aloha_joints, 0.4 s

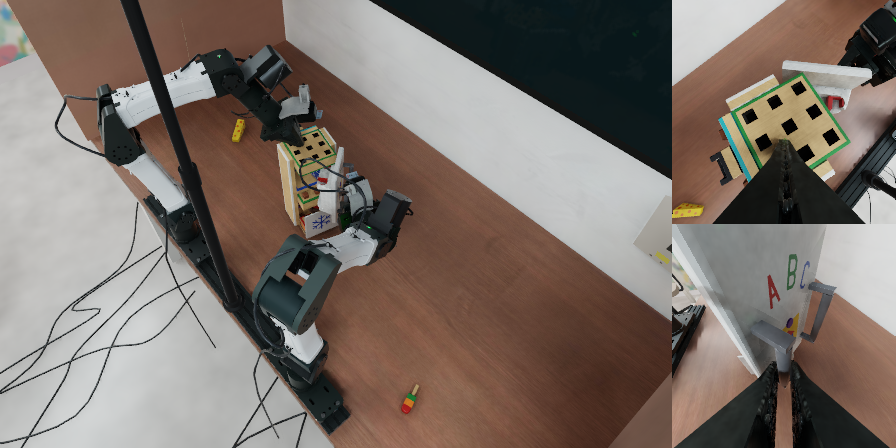R joints 13 84 45 -2 -54 -35, 311 -35 180, 25 88 -40, 96 -27 0, 11. L joints -16 77 82 -64 15 23, 295 117 286, 41 -39 -82, -70 -72 -1, 0. Camera -168 -549 1070, 38 44 -81, 76 -65 0
[-0.282, 1.341, 1.438, -1.125, 0.267, 0.407, 0.00, 0.232, 1.468, 0.785, -0.042, -0.937, -0.608, 0.12]

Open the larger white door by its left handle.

[-0.285, 1.371, 1.397, -1.156, 0.233, 0.403, 0.00, 0.201, 1.561, 0.892, -0.099, -1.000, -0.686, 0.00]
